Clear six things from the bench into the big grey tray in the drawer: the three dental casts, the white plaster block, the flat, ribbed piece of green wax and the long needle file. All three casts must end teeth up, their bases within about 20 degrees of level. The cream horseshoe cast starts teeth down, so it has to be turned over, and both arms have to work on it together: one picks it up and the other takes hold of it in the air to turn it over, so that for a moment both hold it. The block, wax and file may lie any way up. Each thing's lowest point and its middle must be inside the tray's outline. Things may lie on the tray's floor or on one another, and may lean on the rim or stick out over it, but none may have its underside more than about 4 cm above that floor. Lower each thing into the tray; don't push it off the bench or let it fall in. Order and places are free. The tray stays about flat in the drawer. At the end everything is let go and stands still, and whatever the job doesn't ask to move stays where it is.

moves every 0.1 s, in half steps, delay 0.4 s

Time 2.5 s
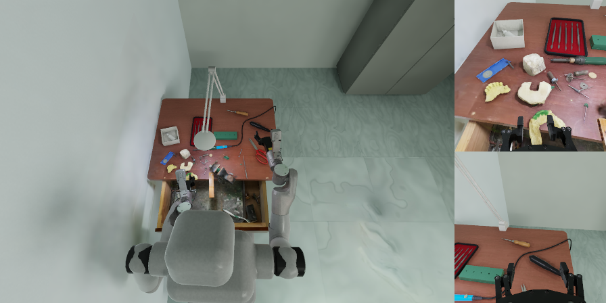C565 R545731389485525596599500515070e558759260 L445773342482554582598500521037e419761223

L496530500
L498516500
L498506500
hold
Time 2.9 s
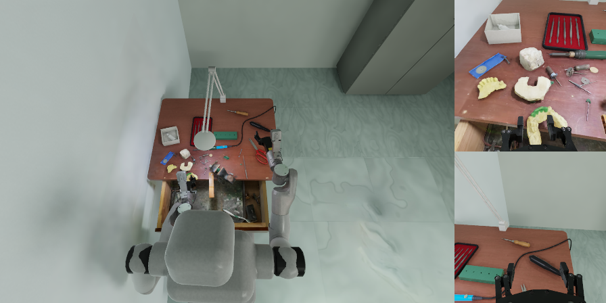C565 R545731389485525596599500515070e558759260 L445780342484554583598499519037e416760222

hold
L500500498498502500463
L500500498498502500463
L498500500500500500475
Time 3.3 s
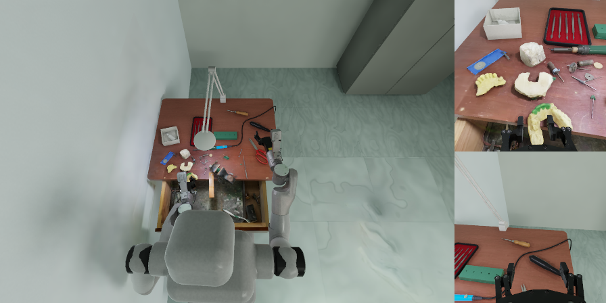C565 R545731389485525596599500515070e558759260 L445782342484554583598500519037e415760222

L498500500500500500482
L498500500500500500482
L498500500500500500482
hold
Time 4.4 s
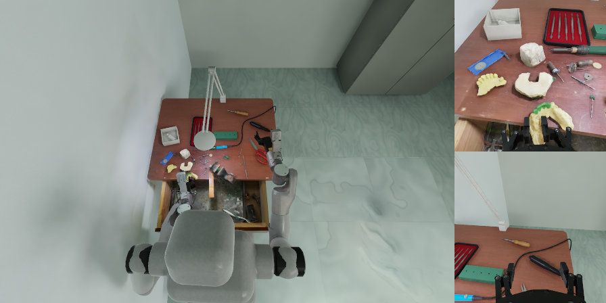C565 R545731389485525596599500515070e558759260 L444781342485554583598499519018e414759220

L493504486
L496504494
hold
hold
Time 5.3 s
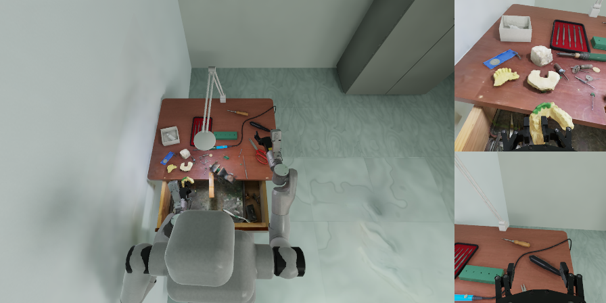C565 R545731389485525596599500515070e558759260 L440778334486548587597490521018e408752210

L518592491464508508490
L533584524472512509490
L538582542477514511490
L536578546490514510490
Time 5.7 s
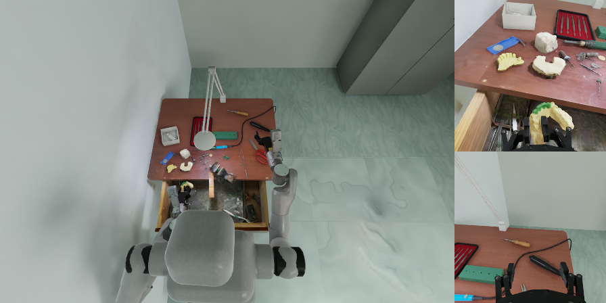C565 R545731389485525596599500515070e558759260 L439787328487553584597490521018e406749207

L532570546500512504490
L519560529502508502490
L509548516
L504534506
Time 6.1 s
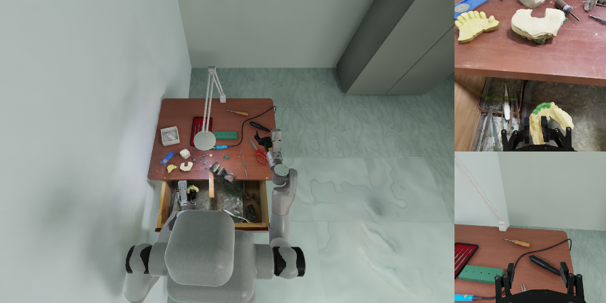C565 R545731389485525596599500515070e558759260 L445805332489567573599501513018e411756216

L504524502
L504510502
L504502502
L504498502
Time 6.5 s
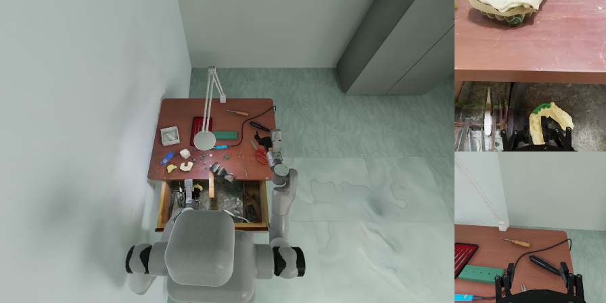C565 R545731389485525596599500515070e558759260 L448816337492567574600503509018e411759222

L504498502
hold
hold
hold
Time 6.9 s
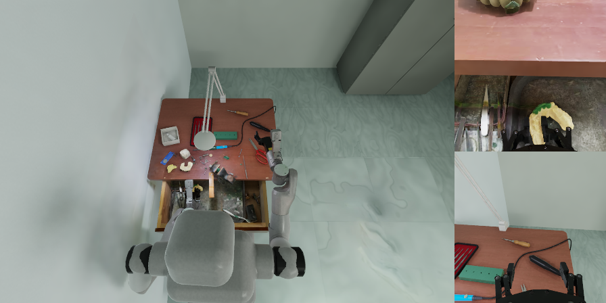C565 R545731389485525596599500515070e558759260 L448819337492567574600503509018e412759223

hold
L500500500500502500514
L500500500500502500512
L498500500500500502511
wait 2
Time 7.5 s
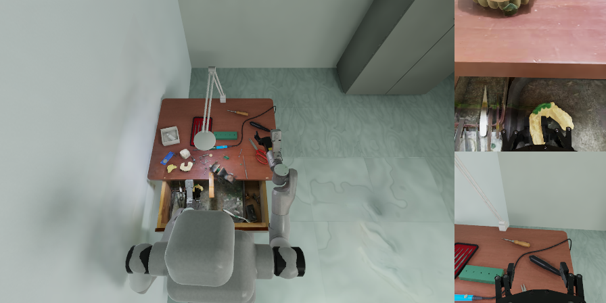C565 R545731389485525596599500515070e558759260 L448818337492567574600502508018e412759223

hold
hold
hold
hold
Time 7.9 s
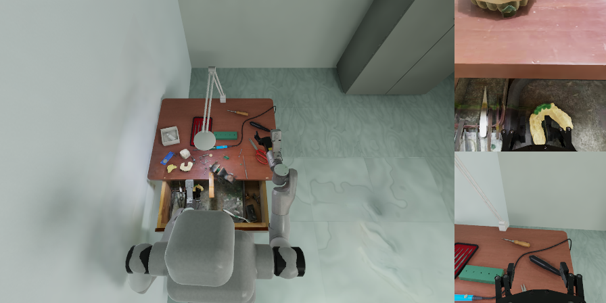C565 R545731389485525596599500515070e558759260 L448818337492567574600503508029e412759223

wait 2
L496488496500500502500
L492474490502500504500
L473452487505494516500
L455440482507490526500
L445432483508488532500
L435432485508484538500
L430430489510482539500
L432430493512482539500
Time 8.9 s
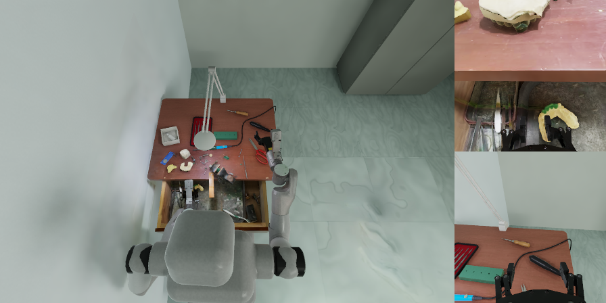C565 R545731389485525596599500515070e558759260 L444812335484564575599512512029e411758221

L432426497512482537500
L434424501512480533500e531504487
L441408513517480519500e545508488
L447406516518480507500
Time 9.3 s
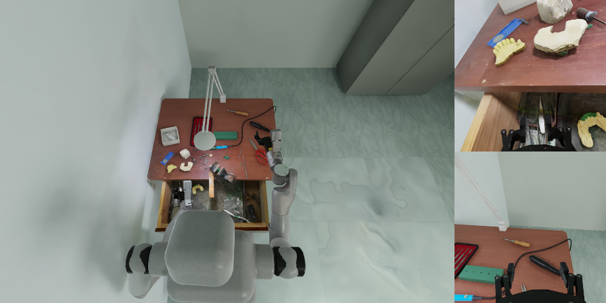C565 R545731389485525596599500515070e558759260 L429797333458550576589537525029e412758219

L469410531515492485500
L490422546512506467500e517508515
L506450550508520458500e500502508
L512480545502526456500
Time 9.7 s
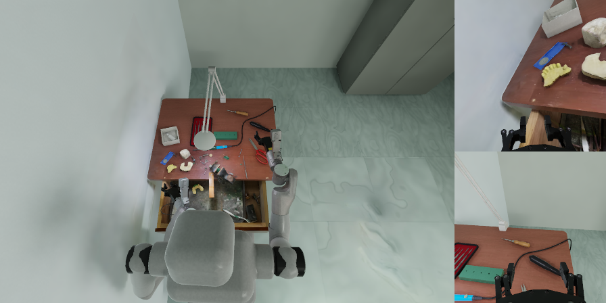C565 R545731389485525596599500515070e558759260 L417781334440533573577550540029e417759218

L510502539496532462500
L508508536496532466500
L502514532497528474500
L501516528497524478500
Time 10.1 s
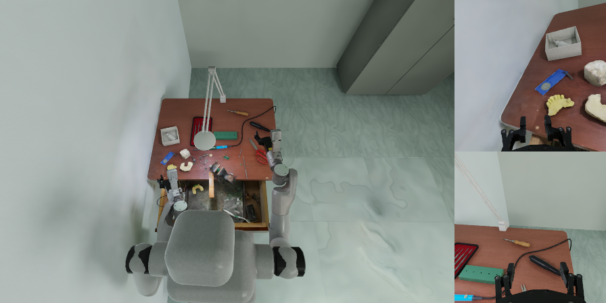C565 R545731389485525596599500515070e558759260 L417770343455543579589528535029e418760220

L497516522497516486500
L491512518498508494500
L496506510
L496500504e486494501
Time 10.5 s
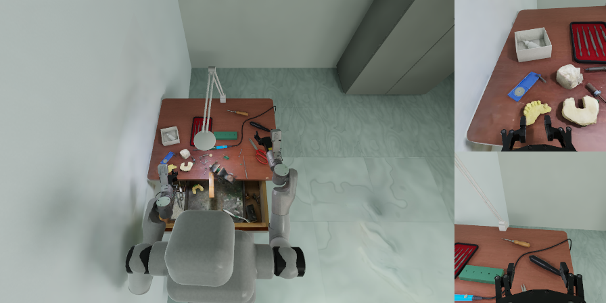C565 R545731389485525596599500515070e558759260 L422773350486553584599505513029e410758222

Le488494499
hold
hold
hold
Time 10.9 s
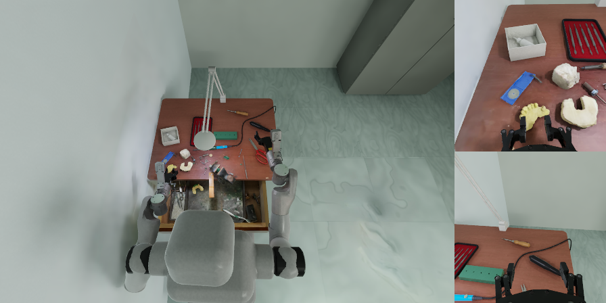C565 R545731389485525596599500515070e558759260 L421775352494555583600500507029e406757223

L502508508502500500540
L501518514500502500540
L501530524500502500530
L496532532500502500511
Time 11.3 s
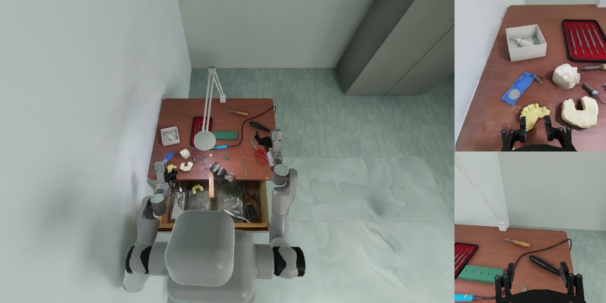C565 R545731389485525596599500515070e558759260 L421775352494555584600501507029e405757224

L499528526
L497518520
L500508510
L498502504
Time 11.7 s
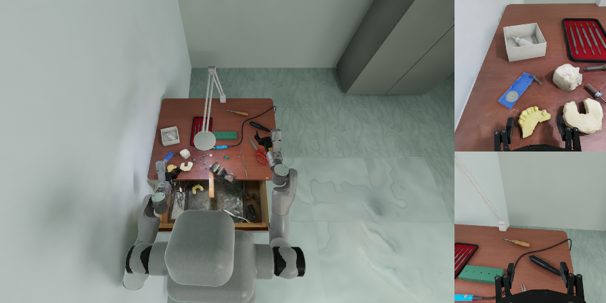C565 R545731389485525596599500515070e558759260 L421779356495554584600500506068e405757226

hold
hold
L500498502502500500460
L500498502502500500460
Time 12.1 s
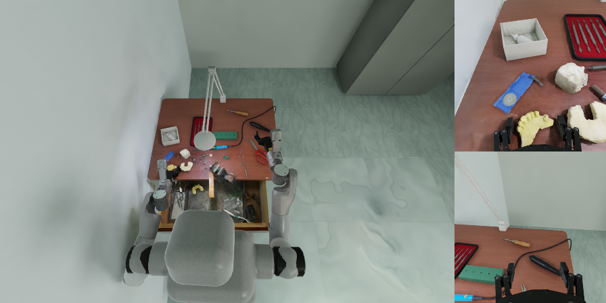C565 R545731389485525596599500515070e558759260 L421783359495555584600500506069e404758229

L500500500500500500460
L500500498500500500460
L500502498500500500460
L500502500500500500460
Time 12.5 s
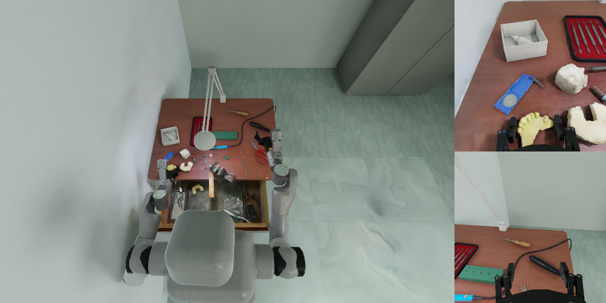C565 R545731389485525596599500515070e558759260 L421782359495554584600500506057e404758229

hold
hold
L502486494
L504472490
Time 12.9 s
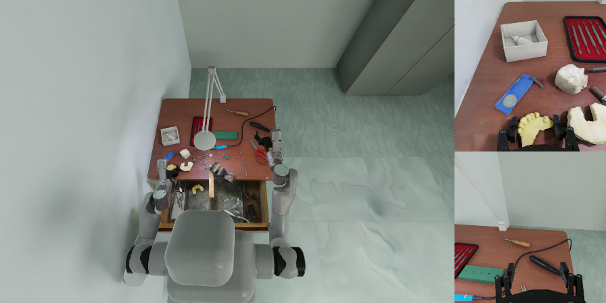C565 R545731389485525596599500515070e558759260 L421782359495554584600500506055e404758228

L515462471504496500490
L526464453508494500490
L530482453506496498490
L524496463
L511502480
L504500492
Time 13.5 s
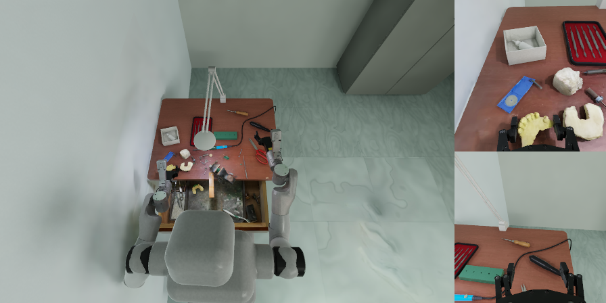C565 R545731389485525596599500515070e558759260 L422777356493552585600501508055e405758226

hold
hold
hold
L509498486502496500490
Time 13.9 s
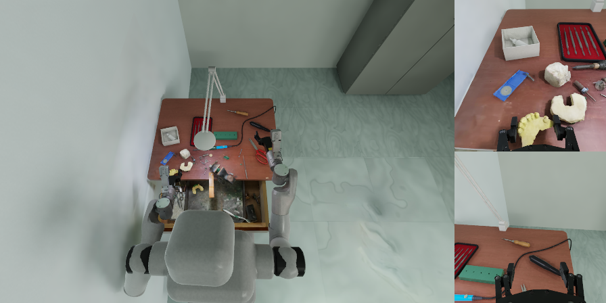C565 R545731389485525596599500515070e558759260 L426776350492551586600500509055e408756220

L517500473
L543516446504498498490
L554526426
L578558422492506498490
L585574434486514499490
L588586458482522499490
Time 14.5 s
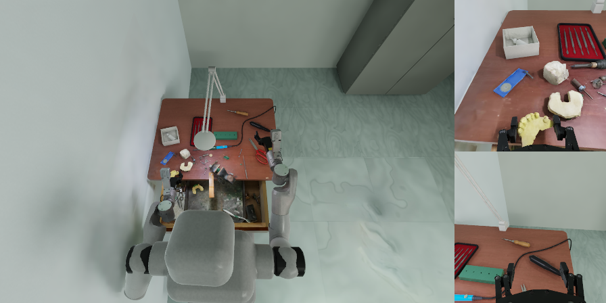C565 R545731389485525596599500515070e558759260 L428775346490549587599501511055e409755216

L585592478478526499490
L584590492480528501490
L588586496482528501490
L578586496486524501490
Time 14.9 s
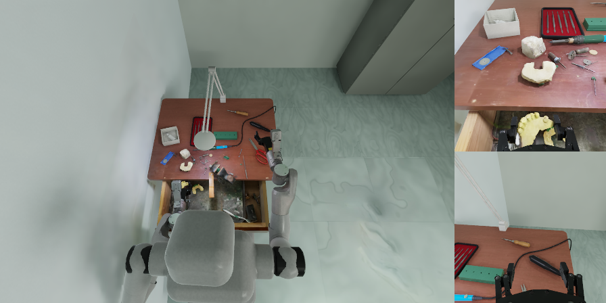C565 R545731389485525596599500515070e558759260 L442786334495552585600500506055e410752208

L568582499488520501490
L546570498492512502490
L528554501496508500490
L514538501
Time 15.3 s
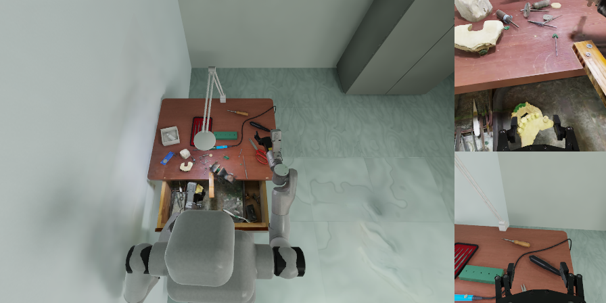C565 R545731389485525596599500515070e558759260 L459804331510563577599500487055e410755214

L506528500
L504514500
L502504500
hold
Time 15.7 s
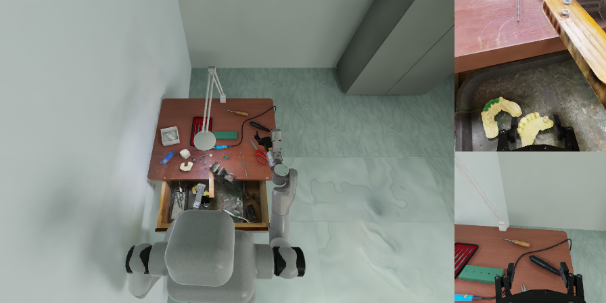C565 R545731389485525596599500515070e558759260 L468817330516567572598499479055e412758219

hold
L502500502500500500515
L502500502500500500515
L500500502500500500514
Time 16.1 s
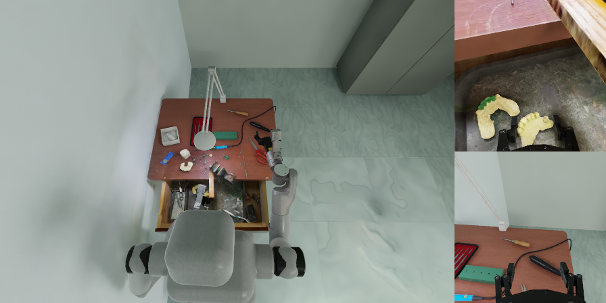C565 R545731389485525596599500515070e558759260 L468820330516567572598500478055e412758220

hold
hold
hold
hold
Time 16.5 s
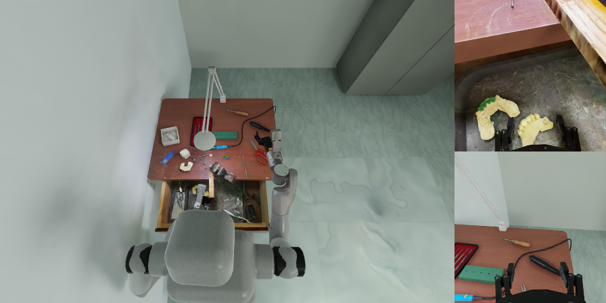C565 R545731389485525596599500515070e558759260 L468819331516567572598499478067e413758220

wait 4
L498486498
L494472496
L474446497500494498500
L458432498500490498500
L442416505500484498500
L432410507496480498500
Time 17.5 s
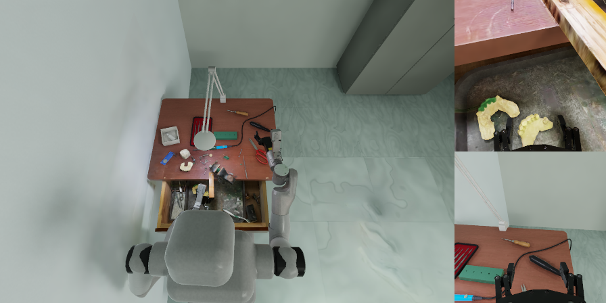C565 R545731389485525596599500515070e558759260 L468818331517567572598500478069e412758220

L445404517496480500500
L463400524496480502500
L484398539498482502500
L493398554500482502500
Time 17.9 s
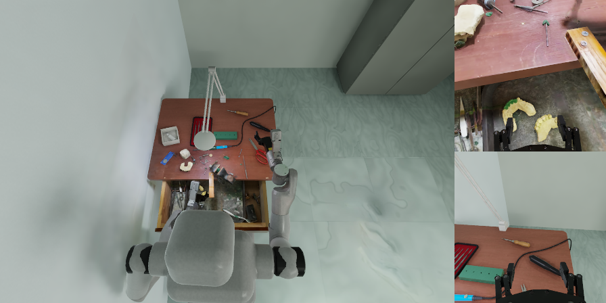C565 R545731389485525596599500515070e558759260 L459804331511569572599499486069e412757217

L497414566504484502500
L497426572508486500500e521524599
L484444587514486503500
L471450603520486503500
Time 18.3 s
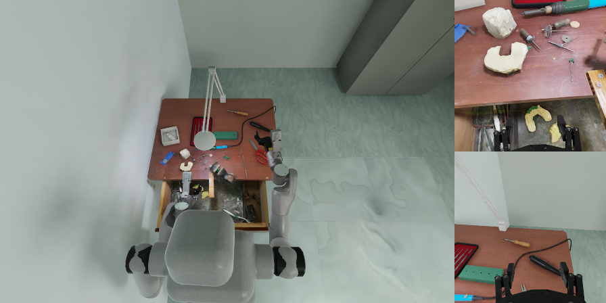C565 R545731389485525596599500515070e558759260 L451787335499572569600502499069e423761221

L461468606522484503500
L457478604522484501500e450494578
L462492586518488501500e445490565
L464496574514490503500
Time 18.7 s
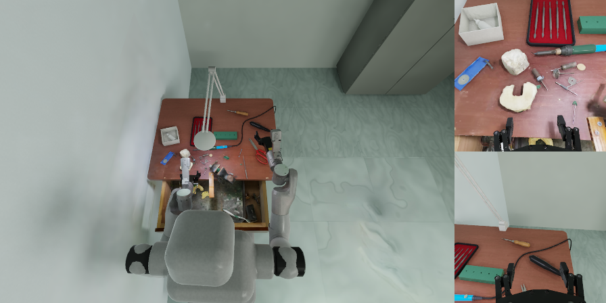C565 R545731389485525596599500515070e558759260 L449774350491568573600502510069e429765238

L478504549508494502500
L486508531506496502500
L493506514
L498502504e488496505
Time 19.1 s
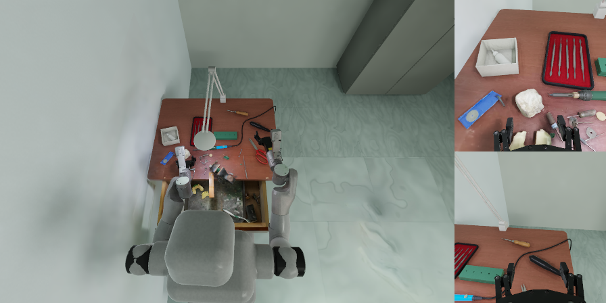C565 R545731389485525596599500515070e558759260 L442770369484557580598500520069e423765251

Le490498504
hold
hold
hold
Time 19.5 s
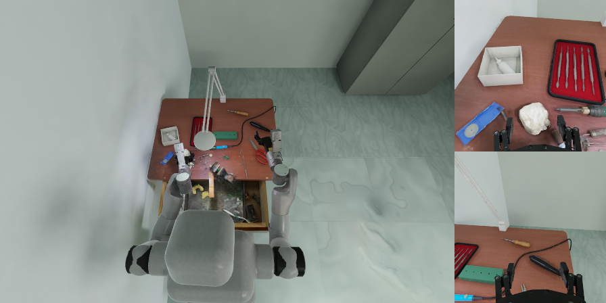C565 R545731389485525596599500515070e558759260 L439771375481554582597500522069e421764255

L500508504500506500500
L500514510500510500500
L493526516500518500500
L491534522500526500500
L483540523498516502500
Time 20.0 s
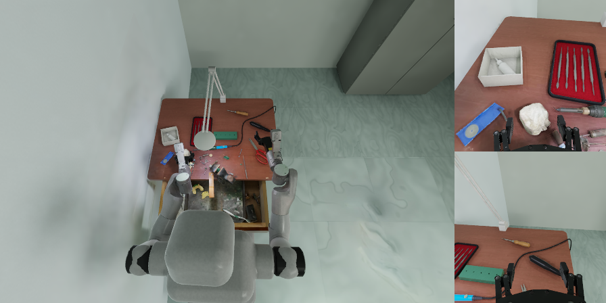C565 R545731389485525596599500515070e558759260 L439771375482554582598500521069e419763255

L483540525498506502500
L495528520
L493520514
L498508506
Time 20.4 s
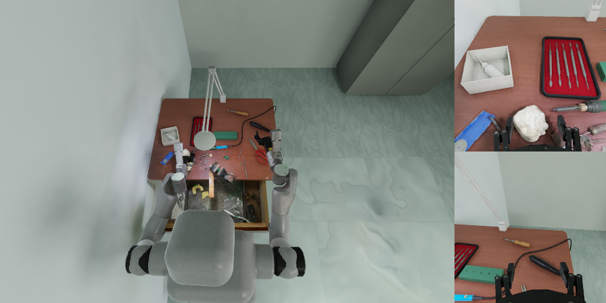C565 R545731389485525596599500515070e558759260 L439777378494554584600500508069e410761256

L498504502
hold
hold
L500500500500500502460
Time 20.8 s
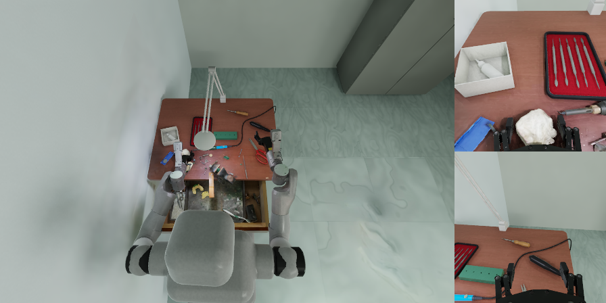C565 R545731389485525596599500515070e558759260 L438782382495555584600500506069e407760257

L500500500500500502460
L500500500500500500460
L500500500500500500460
L500500500500500500460
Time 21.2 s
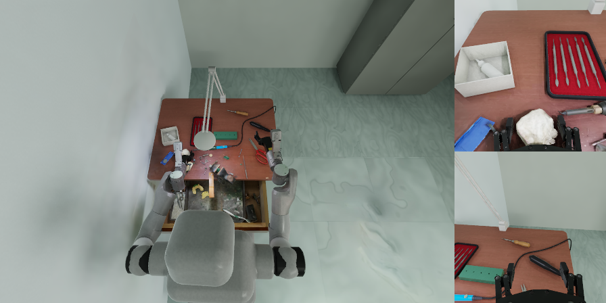C565 R545731389485525596599500515070e558759260 L438782382495555584600500506064e407760257

L500500500500500500460
hold
hold
L500488498
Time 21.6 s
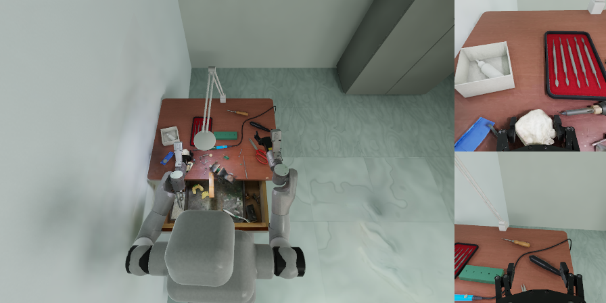C565 R545731389485525596599500515070e558759260 L438782382495555584600500506058e407760257

L500474496
L507452480500496496490
L514438465498494492490
L527446441494494490490
L530460425492494492490
L534478426490498492490
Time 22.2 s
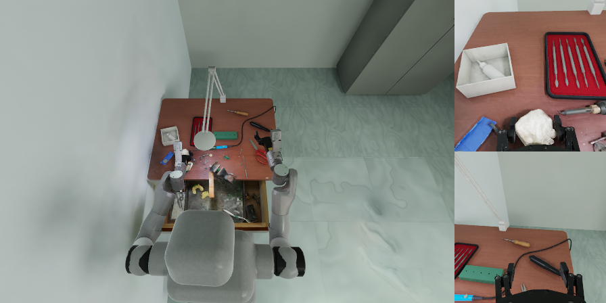C565 R545731389485525596599500515070e558759260 L437779381494555583600501507058e408760257

L529488435492498494490
L520496455494498496490e503502480
L518500469e488498489
L505498486
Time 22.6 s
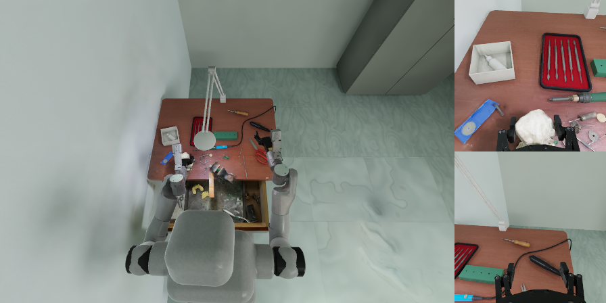C565 R545731389485525596599500515070e558759260 L442770369493559580599497511058e415763253

L502498494
hold
hold
L507502484496502500490
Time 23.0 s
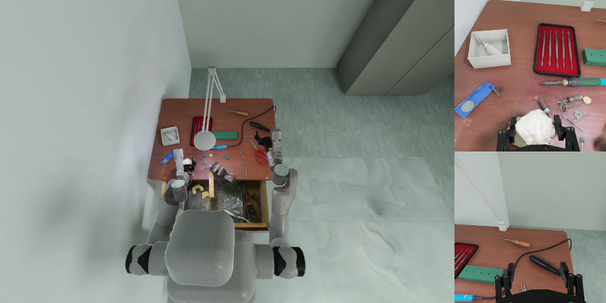C565 R545731389485525596599500515070e558759260 L445769361494562578599495512058e418764248

L514502469494502502490
L529508437490504502490
L540516414484506501490
L545540400480506501490
L541556396480506501490e504492426
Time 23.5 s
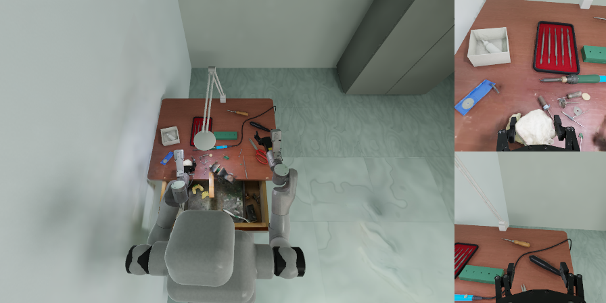C565 R545731389485525596599500515070e558759260 L446769359494563577599496511058e419764247

L527582405480504499490e472484425
L514598417482500499490
L497614434484498499490
L495622444486498497490
